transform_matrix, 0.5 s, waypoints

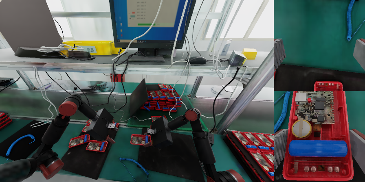R 403 -52 87, 5 64 -76, 100 -8 0, 60. L 412 130 119, -4 -49 -87, -100 8 -1, 70. Base. Camera 101 1 629, 84 0 -55, 0 -100 0
right matrix: 0.063 0.997 0.053 0.403 0.761 -0.082 0.644 -0.052 0.646 -0.001 -0.763 0.087; gripper: 0.060
left matrix: -0.073 -0.997 -0.036 0.412 -0.866 0.081 -0.494 0.130 0.495 -0.005 -0.869 0.119; gripper: 0.070
base: 0.000 0.000 0.000

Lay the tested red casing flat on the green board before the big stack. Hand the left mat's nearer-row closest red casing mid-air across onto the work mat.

right matrix: 0.111 0.989 0.099 0.410 0.757 -0.149 0.636 -0.188 0.643 0.004 -0.766 0.078; gripper: 0.048
left matrix: -0.079 -0.996 -0.035 0.409 -0.865 0.086 -0.495 0.252 0.496 -0.009 -0.868 0.100
